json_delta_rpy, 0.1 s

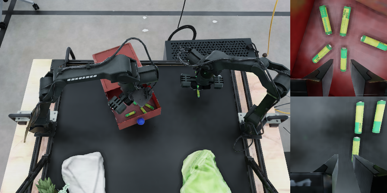R 192 -240 51, 1 9 -100, 0 -100 -9, 19. L 71 49 202, 3 -11 -99, -73 68 -10, 21. Camera -309 -5 1037, 42 1 -91, 1 -100 -1

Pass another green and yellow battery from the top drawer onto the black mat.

{"right": {"position": {"x": -1.4, "y": 3.6, "z": 3.8}, "rotation": {"roll": 1.2, "pitch": 0.0, "yaw": 0.0}, "grip": 0.24}, "left": {"grip": 0.26}}
